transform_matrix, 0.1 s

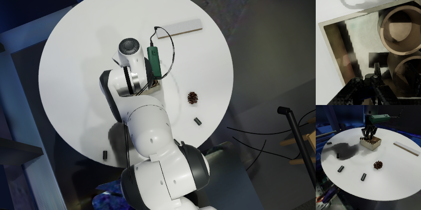R 620 -58 53, 0 -1 -100, -96 27 0, 40. Camera 203 19 1212, 23 -10 -97, -38 -92 0
matrix: -0.269 -0.963 0.002 0.620 -0.963 0.269 -0.005 -0.058 0.005 -0.003 -1.000 0.053; gripper: 0.040

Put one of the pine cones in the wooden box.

matrix: -0.273 -0.962 -0.001 0.619 -0.962 0.273 -0.006 -0.053 0.006 0.000 -1.000 0.090
